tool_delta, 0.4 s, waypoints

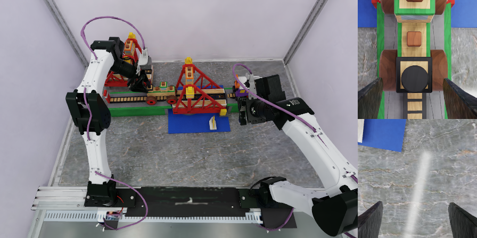R 244 668 377, -10 82 56, 99 0 17, 60. L -163 683 556, 77 64 0, 1 -2 -100, 53. Camera 850, -3 87 49, 100 3 0

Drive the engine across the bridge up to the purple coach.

R500500500500500500501 L498502512502499502501
